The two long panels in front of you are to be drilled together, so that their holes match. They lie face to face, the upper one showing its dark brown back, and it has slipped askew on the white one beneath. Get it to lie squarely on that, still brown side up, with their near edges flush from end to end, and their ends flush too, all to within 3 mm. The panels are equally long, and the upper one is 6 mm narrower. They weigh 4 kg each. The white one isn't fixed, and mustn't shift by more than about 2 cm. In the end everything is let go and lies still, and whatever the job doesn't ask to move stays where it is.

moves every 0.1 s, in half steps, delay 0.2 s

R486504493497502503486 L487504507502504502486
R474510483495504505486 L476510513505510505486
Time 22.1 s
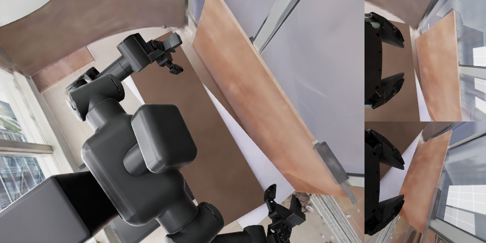C581 R617775221540558572587501451082e506732170 L500777369551583521537501407082e408729310

R462514476494506508474 L461516519508514508474
R459516470492508508480e467476460 L457518520510516508480
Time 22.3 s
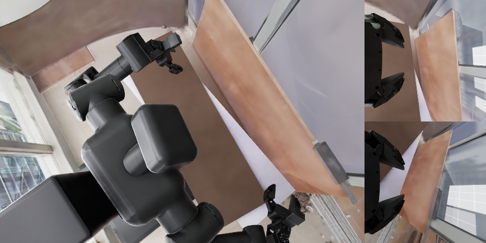C581 R615776221539559571587502450078e505731169 L499778370552583521535502406078e406728311

R447518467488508509473e458468452 L446522526511518512473
R434526461484508512481 L437526529511520514482
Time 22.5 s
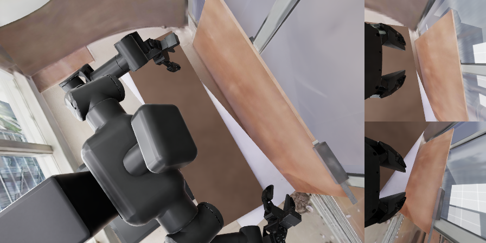C581 R612777218540561568585503447064e502730168 L495779372551583521530506405064e402725313

R421528458485510516474 L424528537516526515474
R413530452485512516482e439458465 L415534540518530516482
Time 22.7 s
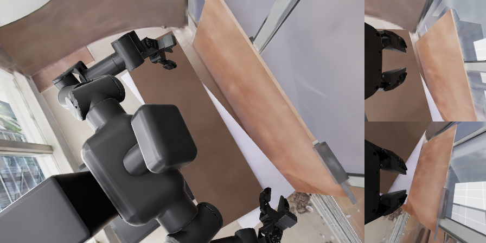C581 R606780214540566564583504445050e497727163 L490781374549584521523511403049e397721314

R403534440482514518474e433448458 L402540547521534520474
R389540435478514521481 L394544548521536522482
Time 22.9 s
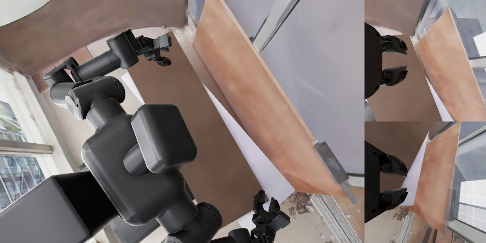C581 R599783210539571559580505441036e491724161 L483783378548585522512518402036e391715316

R383540434478516521474 L385546554522538524474
R378542431477518524481e433440476 L381548555524540525482
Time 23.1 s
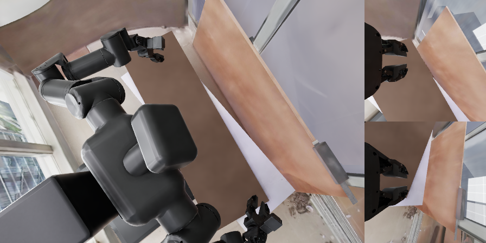C581 R589786203536578552577506436023e485719158 L475787383545586523499526403022e385708318

R376544429477518524490e443436474 L380550558524542525490
R376546429477516524500 L381550555524542523500
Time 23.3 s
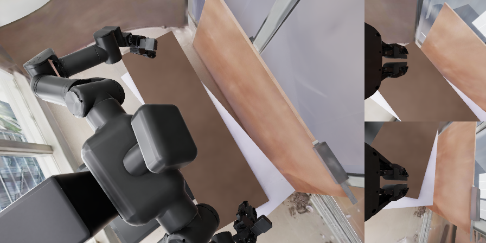C581 R577791196533584543572507431005e477715157 L464791389542587524482534408005e381702320

R381548434479518523500 L387550556524540523500
R388550437479516523500e467458491 L392552551524538523500
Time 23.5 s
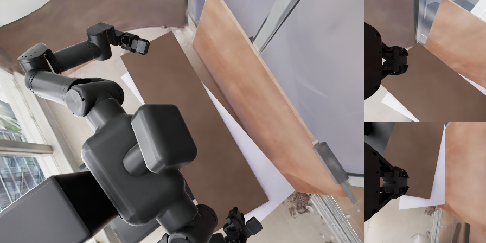C581 R565795189529590533567506426000e472709155 L453796395539588526466540415000e379697322

R400550447480514521500e482464485 L407554543521534520500
R408550447482512520500 L416556535517532519500
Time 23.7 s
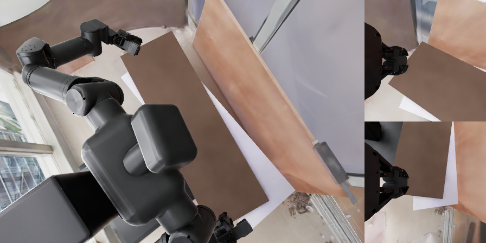C581 R554800182524594525561505421000e467705155 L442801401536589529451544425000e380694326

R426554461485512518500 L439554528514528515500
R442556468487512513500 L454554525513524513500
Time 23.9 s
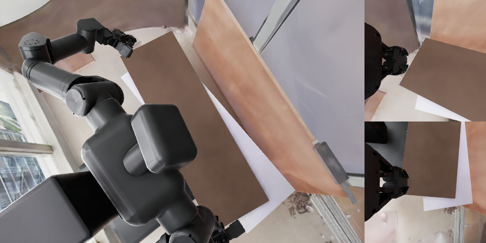C581 R544805177518597517557504418000e465702154 L433806405534589531439546435000e381692330

R461554482490510510500e519510492 L471550515511520512500
R470550486492508510500e529512483 L478546513510516510500
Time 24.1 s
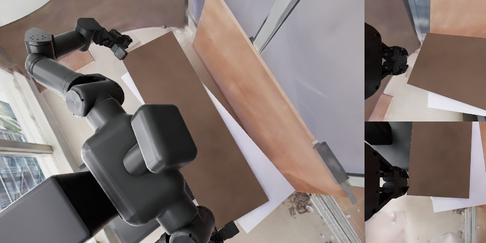C581 R537811172513599511553502415000e465702154 L427811408533589533431546444000e384693333

R480542484492504508500 L486538511508514506500
R479538490494504508500 L487536507505512505500
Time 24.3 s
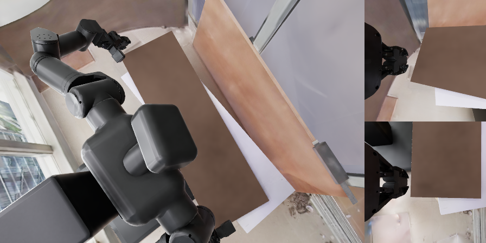C581 R533816171510599507550501413000e466703154 L424816410531589534426545450000e387696335

R491522496497502505500 L495520505505506503500
R498508500e512502491 L500506502
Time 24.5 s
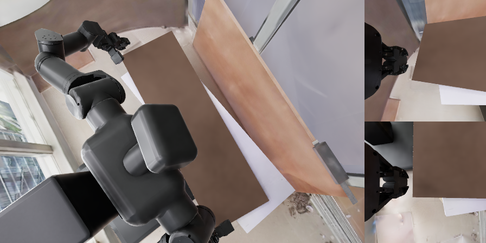C581 R531820169507600504548500412000e468704154 L422820410531589535422545455000e390698336

Re508498490
hold
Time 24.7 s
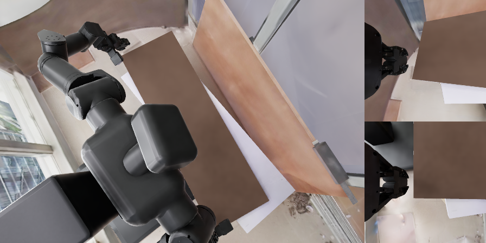C581 R531822169506600504547500412000e469705154 L422822411531588535421544457000e391700336

hold
hold
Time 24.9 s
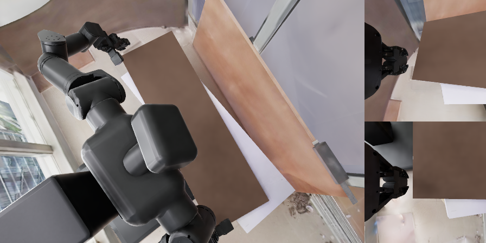C581 R531822169506600504548500412000e469705153 L422822411531588535421544457000e391700336

hold
hold
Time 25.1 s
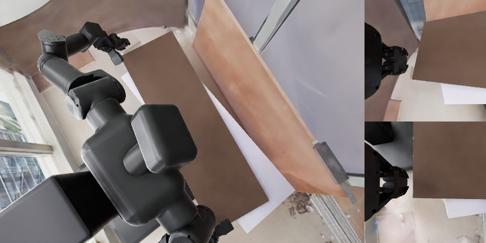C581 R531822169506600503548500412000e469705153 L422822411531588536421544457000e391700336

R499530496 L503530497498502498500
R501558494 L505560493495504497500
R503550493 L508552492
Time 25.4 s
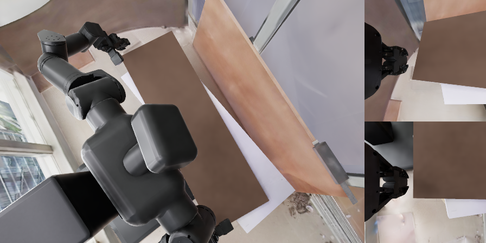C581 R531823169506600503548500412000e470706153 L422823411531588535421545457000e392701336

R506538501e532510487 L512536497498500498500
R511536504e537510483 L509534496498502498500
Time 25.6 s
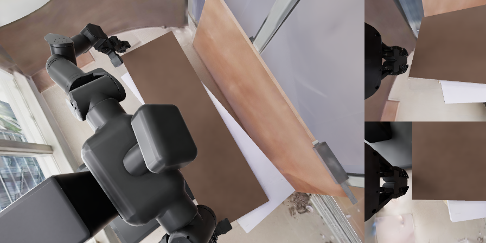C581 R530829168506600504548501412000e471708154 L421829410532589533421544458000e397706337

R518524506 L514526479491504496500
R523508513 L523508474488504494500
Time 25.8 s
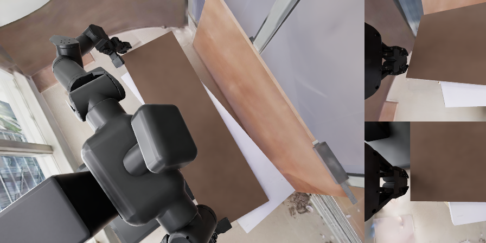C581 R531832168506600504547500412000e474709153 L422832409532589533421544458000e401709338

R541500509500498498500 L514500472490502494500
R550498503500496498500e549508481 L511504459488502492500
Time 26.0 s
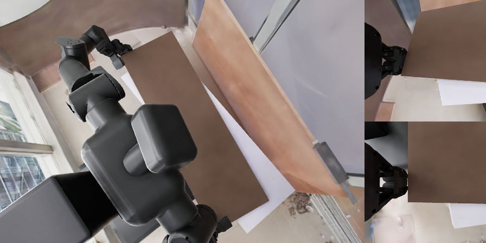C581 R532834169505600503548500412000e477710152 L423834408534589530421544457000e405711339

R562498504502494498500e556508477 L508506451488500492500
R562498504502492498500 L506506452491498496500
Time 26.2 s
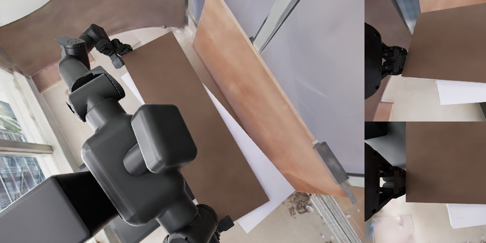C581 R535835169504600503548500412000e480711152 L423834406535589528422544457000e405711339

R557498508502492498500 L501504451493498497500
R557498508502492498500 L501504449496496499500
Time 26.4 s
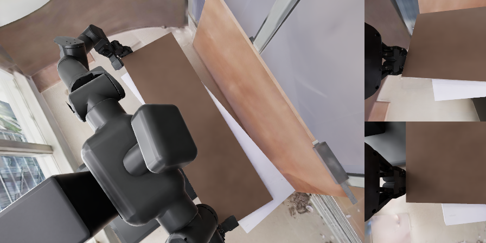C581 R540834169504600503550500413000e485712149 L424834403537589526423545455000e403710338

R558498510502492498500 L499504449496496499500
R559498509502494498500 L500506447496496499500
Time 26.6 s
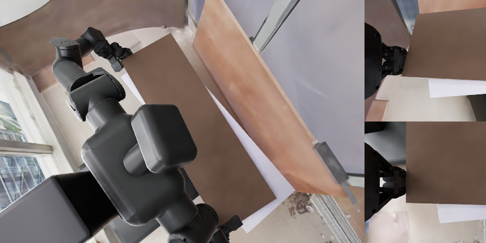C581 R545834169504600503552500415000e489713149 L423833400537589526424545453000e399709336

R539498510 L501506461
R535496509502496498500 L502504463496498499500
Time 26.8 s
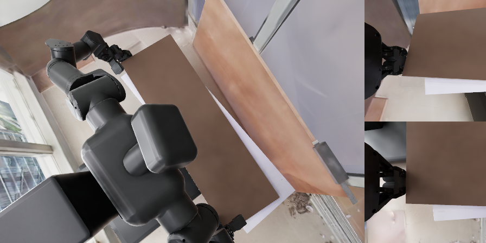C581 R549834169504600503554500416000e493714148 L423833397536589527425545451000e394707333

R534498507 L502504465
R541496507502496498500 L503506460496498499500
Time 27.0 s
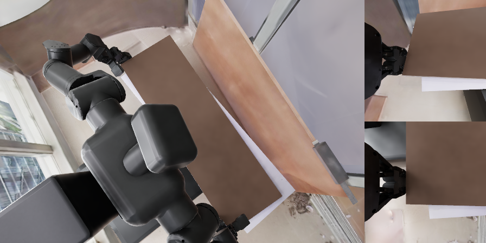C581 R552834169504600503555500417000e496715148 L423833395536589527426545450000e392706332

R528496508 L505506468
R525498509 L506506472
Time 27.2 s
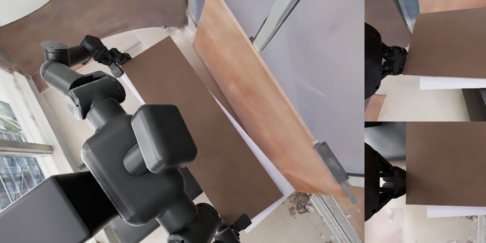C581 R555834169504600503556500417000e498715148 L422833393535589528426545450000e390705331

R525498509502496498500 L506506472
R526496508 L506506470495498497500
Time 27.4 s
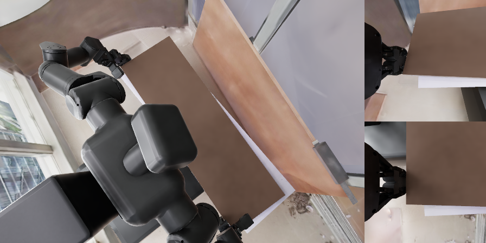C581 R557834169504600503557500418000e500715148 L422833391535589528426545449000e389705330

R525496509 L506506472
R522498507 L506506472
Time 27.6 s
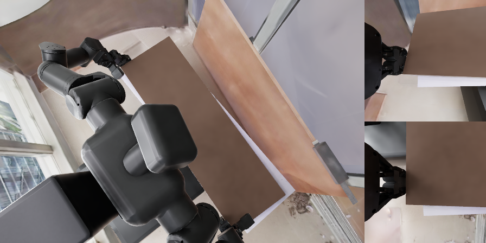C581 R558834169504600503558500418000e501715148 L422833391535589528427545449000e389704329

R522498507 L506504474
R524496507502498498500 L508506472496498499500
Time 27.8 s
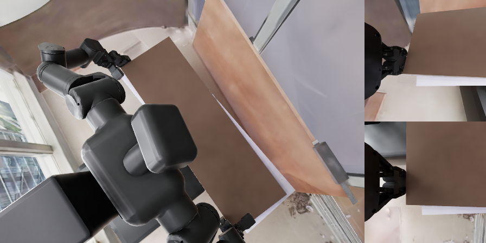C581 R559834169504600503558500418000e502716148 L422833390535589528427545448000e388704329

R522496507 L506506474
R516496509 L509506477
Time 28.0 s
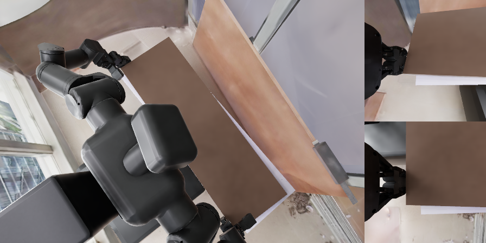C581 R560834169504600503558500419000e503716148 L422833389535589528427545448000e387704328

R512498508 L508506480
R510498508 L508504482
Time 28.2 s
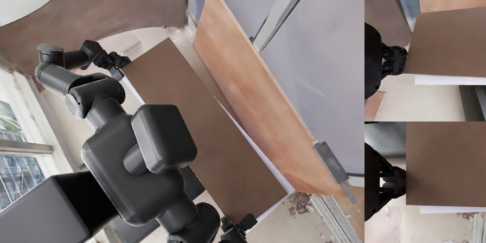C581 R561834169504600503558500419000e503716148 L422833388534589529428545447000e387704328

R510498508 L508504482
R510496508 L508506482
R510498506 L509506484
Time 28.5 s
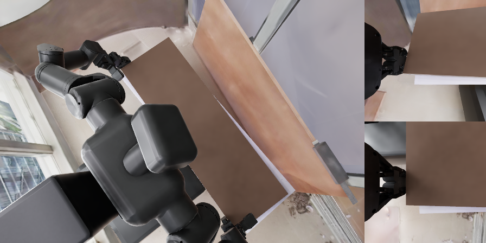C581 R561834169504600503558500419000e504716148 L422833388534589529428545447000e387703328

R507498505 L509504486
R507498503 L507504486
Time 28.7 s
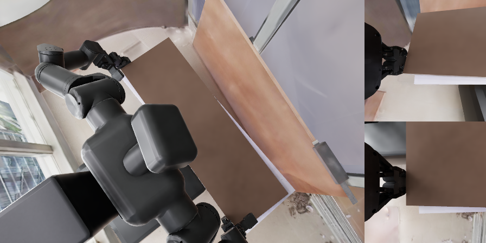C581 R561834170505600504558500419000e504716148 L422833388534590528428544447000e387703328

R505498503 L507504486
L508502488
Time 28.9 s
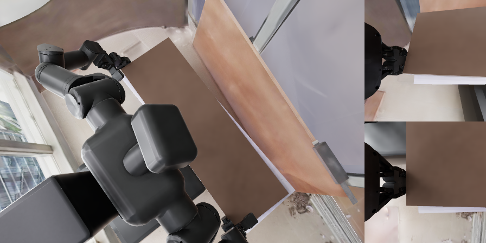C581 R562834170505600504558500419000e504716148 L422833387534590528428544447000e387704328

L506502490
L506502490
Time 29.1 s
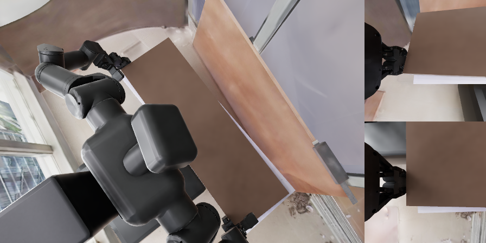C581 R562834170505600504559500419000e504716148 L422834387534590528428544447000e387704327

L506502492
L506502492
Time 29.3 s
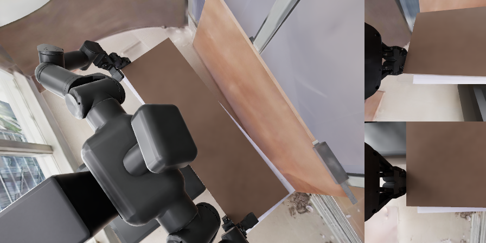C581 R562834170505600504559500419000e504716148 L422834387535590528428544447000e387704327

L506502490
L506502492
L506502492
L506502490
L506502492
L506502492
L506502490
R504500499500498500500 L502502481
R510500500 L500502471
R514502499498496500500 L496502466498498498500
R510502500 L495502468
